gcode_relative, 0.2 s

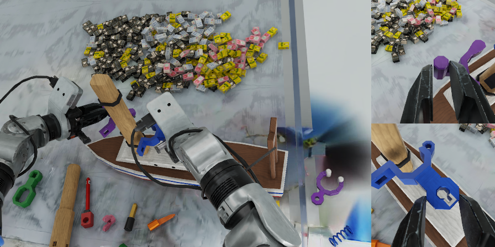R 363 5 117, 54 46 -71, 64 -76 0, 30. L 419 163 137, 69 -53 -50, -62 -78 -2, 14. Camera 0 -198 717, 53 25 -81, 14 -97 -21

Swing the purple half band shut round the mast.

T1 G91 G1 X-0.4 Y4.7 Z-2.3 A0.0 B0.0 C-0.1 S0.0
T2 G91 G1 X-4.3 Y-3.6 Z-1.5 A0.0 B0.0 C0.0 S0.0
